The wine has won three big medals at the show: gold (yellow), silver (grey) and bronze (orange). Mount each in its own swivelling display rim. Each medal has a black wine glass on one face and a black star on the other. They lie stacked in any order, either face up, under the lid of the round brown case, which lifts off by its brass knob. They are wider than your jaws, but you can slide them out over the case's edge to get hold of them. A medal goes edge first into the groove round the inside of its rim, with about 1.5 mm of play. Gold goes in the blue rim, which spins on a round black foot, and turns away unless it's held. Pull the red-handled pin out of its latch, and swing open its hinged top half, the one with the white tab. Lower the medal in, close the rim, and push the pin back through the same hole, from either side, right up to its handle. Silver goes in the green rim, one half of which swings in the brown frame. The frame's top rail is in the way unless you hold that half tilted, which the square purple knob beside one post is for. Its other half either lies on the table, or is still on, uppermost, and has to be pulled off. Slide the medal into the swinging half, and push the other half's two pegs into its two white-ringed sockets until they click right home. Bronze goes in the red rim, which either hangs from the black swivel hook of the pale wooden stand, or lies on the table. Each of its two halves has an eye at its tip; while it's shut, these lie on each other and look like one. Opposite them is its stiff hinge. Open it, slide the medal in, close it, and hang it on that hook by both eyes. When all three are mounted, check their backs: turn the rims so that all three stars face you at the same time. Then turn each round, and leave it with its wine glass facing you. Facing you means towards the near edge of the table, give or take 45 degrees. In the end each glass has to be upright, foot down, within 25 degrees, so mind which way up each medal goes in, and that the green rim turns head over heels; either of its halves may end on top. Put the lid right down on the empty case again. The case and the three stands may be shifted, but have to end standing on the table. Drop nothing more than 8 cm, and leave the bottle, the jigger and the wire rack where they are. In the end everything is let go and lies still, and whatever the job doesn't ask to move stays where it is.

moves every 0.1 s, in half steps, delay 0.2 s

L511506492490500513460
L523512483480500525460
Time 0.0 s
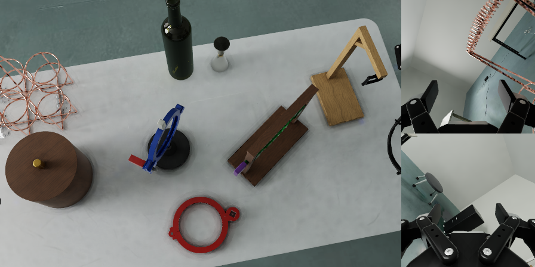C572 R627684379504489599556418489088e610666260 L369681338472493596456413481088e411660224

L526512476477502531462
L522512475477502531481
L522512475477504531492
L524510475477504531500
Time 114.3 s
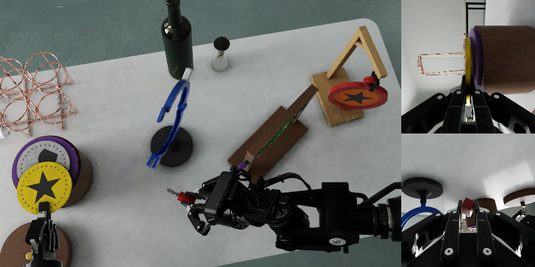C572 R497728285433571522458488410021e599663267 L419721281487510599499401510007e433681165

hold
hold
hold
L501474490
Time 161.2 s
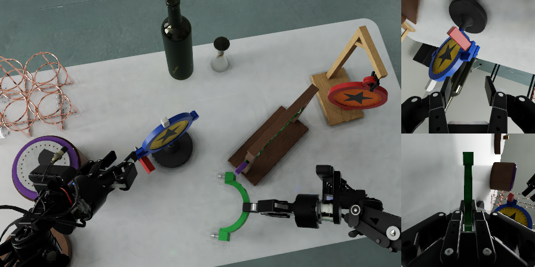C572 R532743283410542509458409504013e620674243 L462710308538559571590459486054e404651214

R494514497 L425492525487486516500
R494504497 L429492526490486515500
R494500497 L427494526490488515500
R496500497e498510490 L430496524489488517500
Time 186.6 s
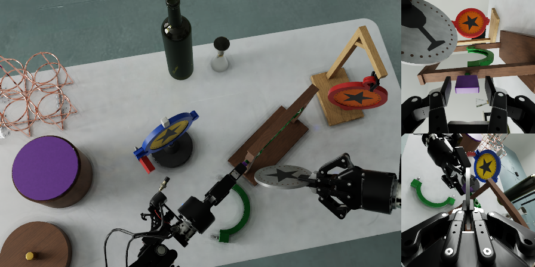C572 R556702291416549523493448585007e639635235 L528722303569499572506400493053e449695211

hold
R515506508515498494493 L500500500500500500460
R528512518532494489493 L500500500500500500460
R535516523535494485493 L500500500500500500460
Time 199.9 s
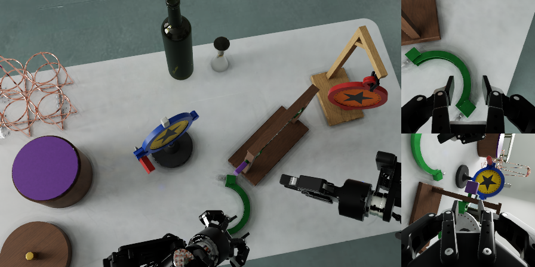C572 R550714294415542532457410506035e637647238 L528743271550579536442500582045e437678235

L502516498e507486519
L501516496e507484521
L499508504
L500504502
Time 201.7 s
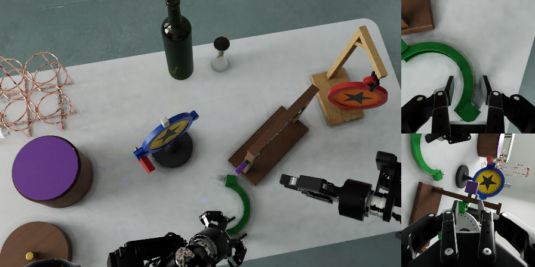C572 R550714294415542532457410506035e637647238 L528752271550579534445499583045e439676239

hold
L500502498500500500460
L500502498500500500460
L500500500500500500468
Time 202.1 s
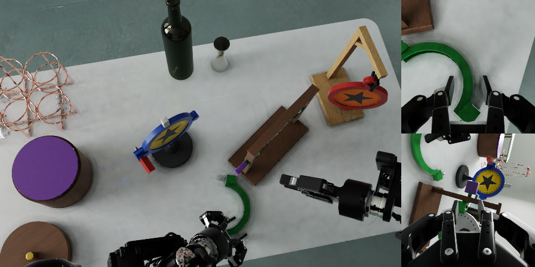C572 R550714294415542532457410506035e637647238 L528753271550579534445499583039e440676239

L500500500500500500485
L500500500500500500485
L500500500500500500485
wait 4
R482510497510490499500 L500478500
R464520495518482501500 L500456500
R455524493519478505500 L480442515509502495490
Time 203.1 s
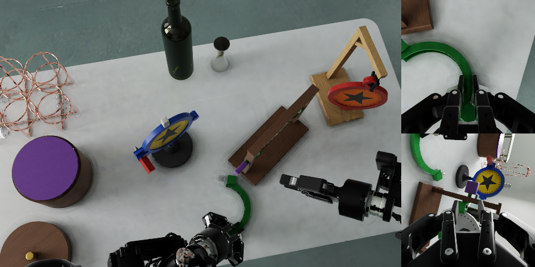C572 R550715294415542532457410504035e636648238 L528752270550580534445499583015e439676239

R452524495521476505500 L458446524516502490490
R470514498514486504500 L461470520509498493490
R466512499512488504500 L455478520509494491490
R460520500518484505500 L450468525515494482490
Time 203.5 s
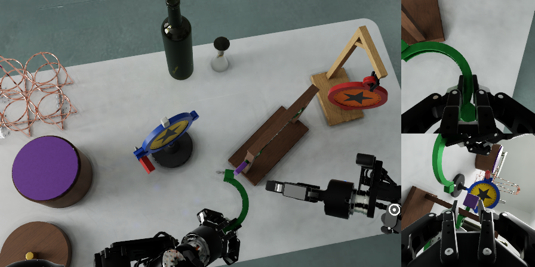C572 R542719292410537524459410485035e632656242 L524743273554575538446497584015e432672238

R464514499514488504500e476540509 L448480521512494488490
R482506501504496503500e490524497 L465476519508492485490
R496502499 L485458518510492473490
L507460523512494472490
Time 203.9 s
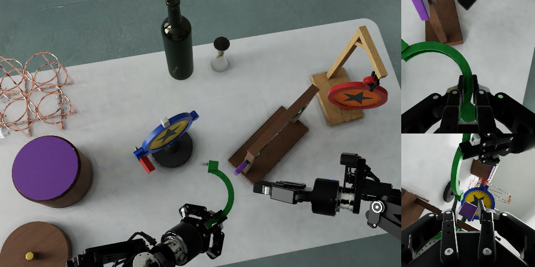C572 R536722292408533520463411473035e628661245 L517737277560566546442496581015e424668234

L525468524512498473490
L537480524511504477490
L537490520509508481490
R486504502 L526488514508506489490
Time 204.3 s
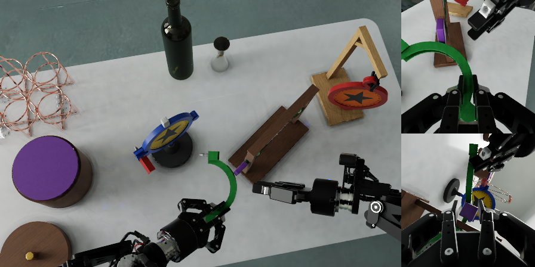C572 R536722292408532520463411474035e628662244 L519731281570550552440501580015e421669230

R475508504 L513488508505502495490
R471508506e484526500 L505490505
R479504507e488524496 L504492503
R484506502 L504494503
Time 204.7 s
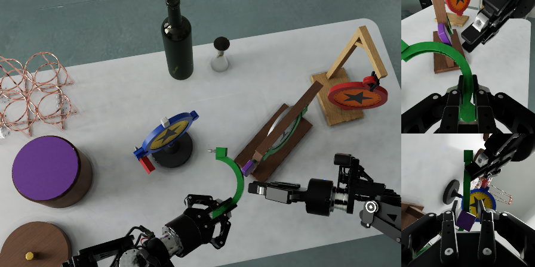C572 R533723292407533520463411474035e627664245 L523730283574544551443501582015e423671231

R486508502 L504494503
R485506504 L504494501
R485504504 L504496501
R485502504 L504496501
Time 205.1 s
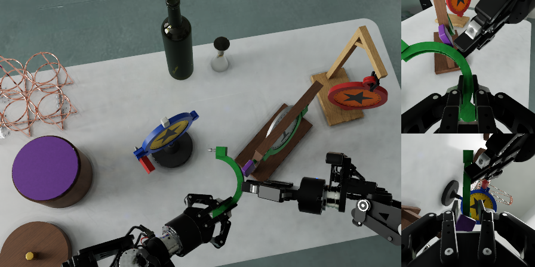C572 R529724293407532520463411474035e624667245 L523730283574543552442501582015e424671231

R489502504
R493500503
R497500504
hold
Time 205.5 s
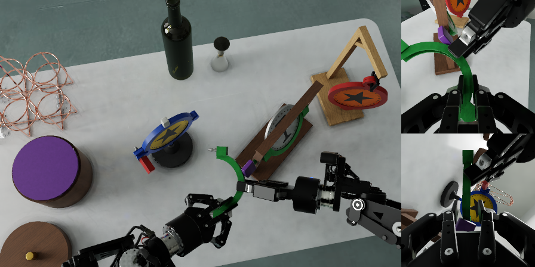C572 R527725293407532520463411474035e623669245 L523730283574543551443501582015e424671231

hold
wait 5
R498500488 L498498488
R497498479 L495498479
R498498473 L492502474
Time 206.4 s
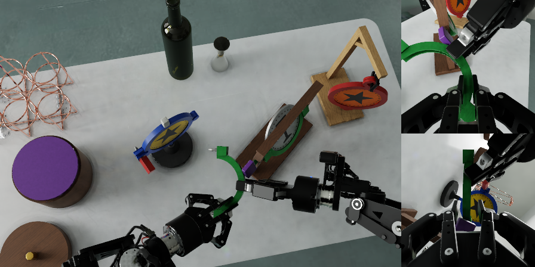C572 R527725294407532520463411474035e623669246 L524729283574542552443501582015e424671231

R502502486 L490508484
R502502488 L488510488
R502500486 L488510486
R500500484 L488510484
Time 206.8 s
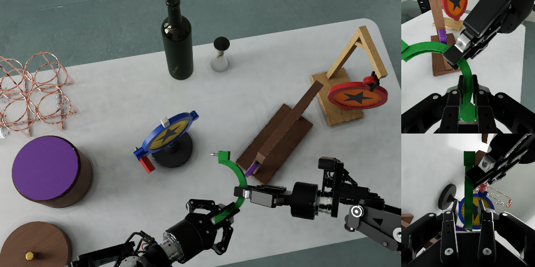C572 R526724290407532520464411474035e624668244 L524727280575541551443501582015e422671229

R500502484 L488510484
R500500484 L488510484
R502500488 L488512488
R503502494 L489512494
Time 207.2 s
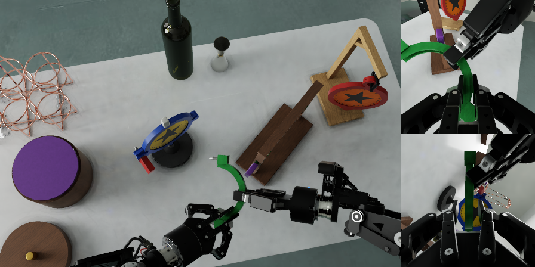C572 R525724288407532520464411474035e625668243 L524727277575541551443501582015e421671228

R504504499 L490512499
R504502499 L490510499
R502502498 L490510499
R502502498 L492512499
L494510499
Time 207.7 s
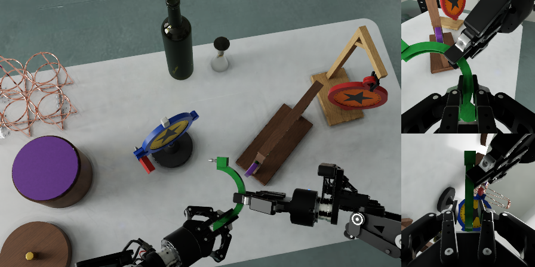C572 R525724287407532520463411474035e625668243 L523727276575541551443501582015e421671228

L496506499
hold
hold
hold
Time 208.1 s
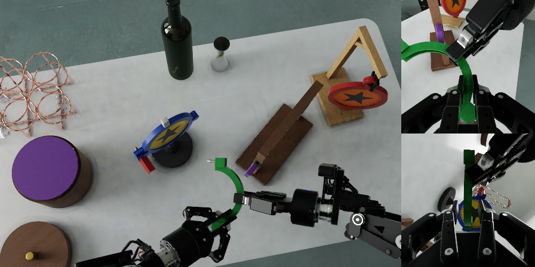C572 R525724287407532520463411474035e625668243 L522728276575542551443501582015e421671228

hold
R502502500499496504464
R502502500497494508464
R500502502497496506477
R497500504500500502487
R497500504502500500487
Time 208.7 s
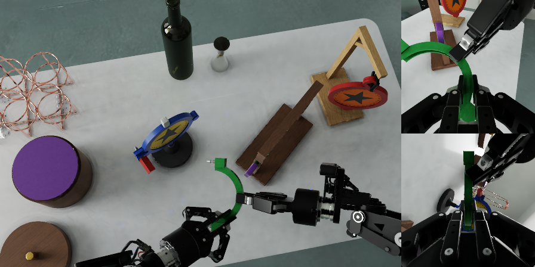C572 R526724286406530517467409474013e625669243 L522728276574543552443501582015e421671228

R498500502502500500487
L500500500500500500521
L500500498500500500521
L502500498500500500518
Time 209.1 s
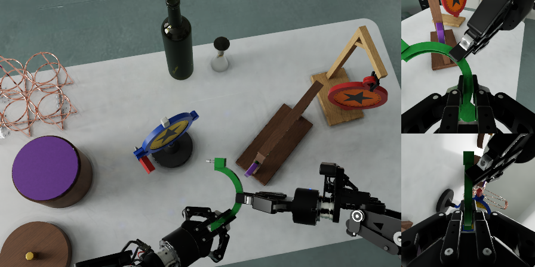C572 R526724286406529517467409474013e624669243 L522728276574543552442501582017e421671228

L500500500
hold
hold
hold
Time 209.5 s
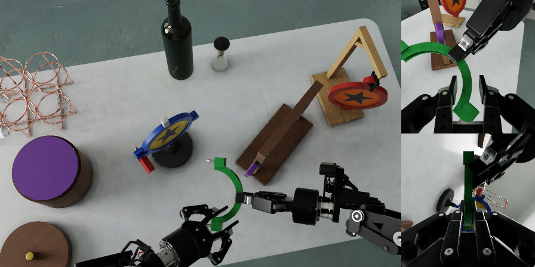C572 R526725287406529517467409474013e624669243 L522728276574543552443501582036e420671227

L482490487
L463480474
L454478481504496501500
L457480492508492499500
R510508475492502497490 L481490505507492497500
R520516450487506492490 L500502516505494497500
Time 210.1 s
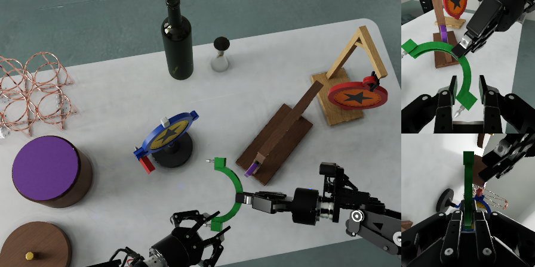C572 R526724287406529517467409474013e625669243 L516724273574541553442500581036e416668224

R536516437483510489490 L514500530509494495500
R544508436481512489490 L519498537511494494500
R545504444483512491490 L519498535509496493500
R555496458485516494490 L521498537511494494500
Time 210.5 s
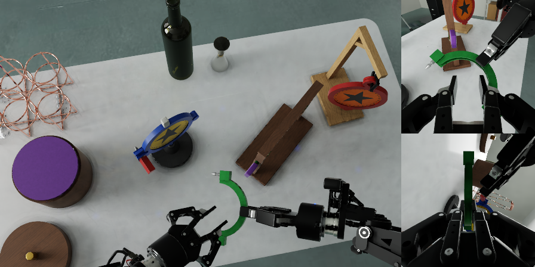C572 R529726278408535519462409483013e629666238 L516724277572536559438497578036e417670223

R567488472485520494490 L522494540513492492500
R574486477483522491490 L524494540511492492500
R573482499487522494490 L521496535509494493500
R570480521490522497490 L518494531509494493500
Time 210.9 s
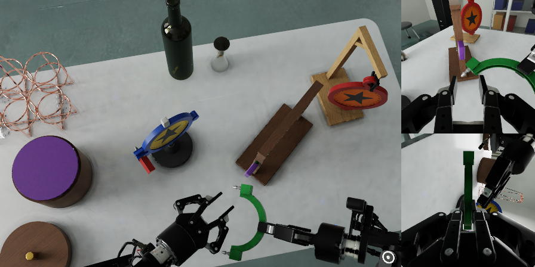C572 R540724270412540526458409498013e636657231 L520723284571527565434494575036e422674225

R570478533492522497490 L516494529509494493500
R544488519495512495490 L510496516505496497500
R539486524497512495490 L516498515509492495500
R543478539496518499490 L524500518513486492500e541542480
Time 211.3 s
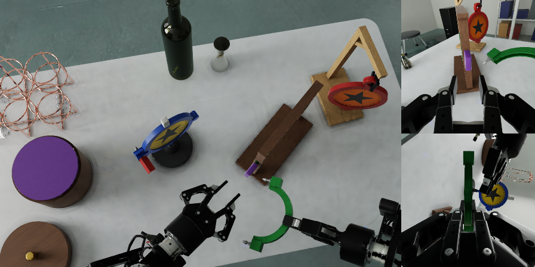C572 R552720274417544535457410510013e640646227 L523722290569521569431492572036e427679226

R553474550496520497490 L532502517514484490500e554552474
R536486530496512497490 L523504509507490493500
R531484533498512498490 L522506513
R538478546496518499490 L524504526502496498500
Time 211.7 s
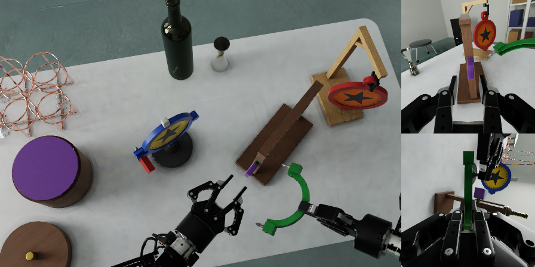C572 R560716281422545543458411518013e641640226 L527722294564511576425489565036e434685224

R546470557498520498490 L530502529e540520500
R529482535498510498490 L522498517e527516492
R525484536498512498490 L518504513
R527480547496518497490 L517504519
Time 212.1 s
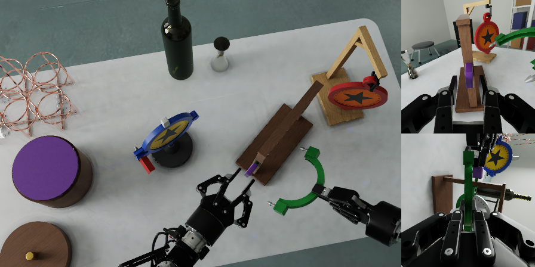C572 R567712289427546551461411525013e641636225 L531723298562509578423489563036e441688224

R529476551498518498490 L519500521
R519482533500512498490 L512498516
R512490528500510498490 L507498507
R508492529500510498490
